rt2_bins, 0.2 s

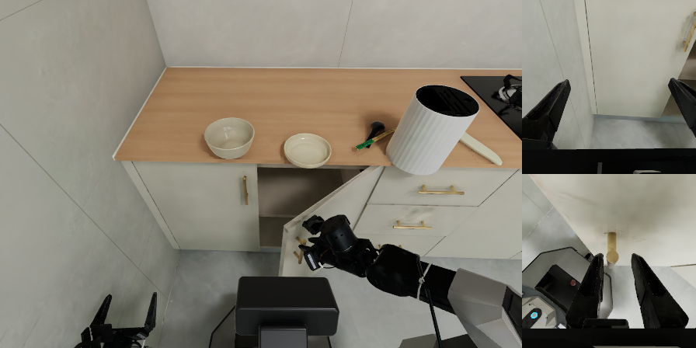R 255 -97 108, 57 42 -71, 60 -80 0, 31. L 121 343 92, 100 4 -3, 4 -100 1, 106. Camera -64 20 753, 66 1 -75, 0 -100 -1

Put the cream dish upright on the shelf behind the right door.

0 118 120 141 127 129 127 179 128 128 128 128 128 128 0
